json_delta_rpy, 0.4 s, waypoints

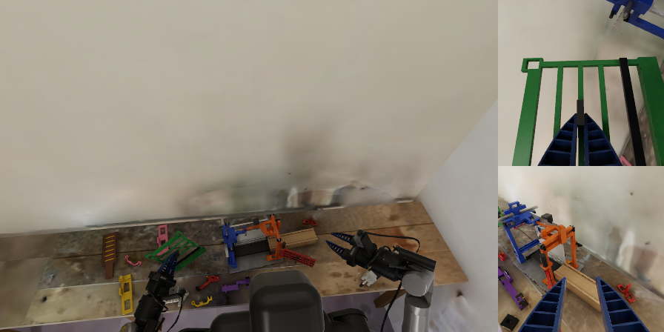R 328 -282 270, 67 67 -32, 71 -71 0, 34. L 350 333 206, 91 -39 13, -5 -43 -90, 7. Camera -65 41 1203, 65 -4 -76, -9 -100 -3

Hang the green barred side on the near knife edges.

{"right": {"rotation": {"roll": 0.0, "pitch": 0.0, "yaw": -0.1}}, "left": {"position": {"x": -58.7, "y": -77.0, "z": 6.2}, "rotation": {"roll": 19.2, "pitch": -16.6, "yaw": -12.8}, "grip": 0.00}}
